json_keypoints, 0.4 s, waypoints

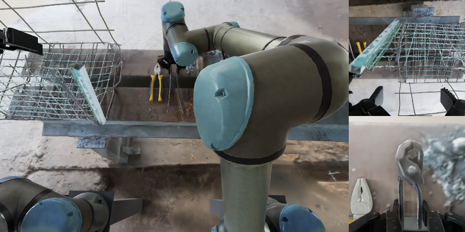R 600 20 16, 0 0 -100, 0 -100 0, 36. L 372 357 413, 45 -1 -89, 2 100 0, 88. Camera 73 -2 763, 38 2 -93, 2 -100 -1
{"right": {"points": [600.3, 20.2, 135.8, 600.5, 47.8, 15.7, 600.4, -8.3, 15.9]}, "left": {"points": [318.0, 358.1, 520.0, 373.5, 410.3, 412.9, 371.4, 302.8, 413.3]}}

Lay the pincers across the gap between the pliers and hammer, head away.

{"right": {"points": [600.4, 20.2, 135.8, 600.4, 56.6, 15.6, 600.6, -17.1, 15.9]}, "left": {"points": [318.0, 358.1, 520.0, 373.5, 410.4, 412.9, 371.4, 302.8, 413.3]}}
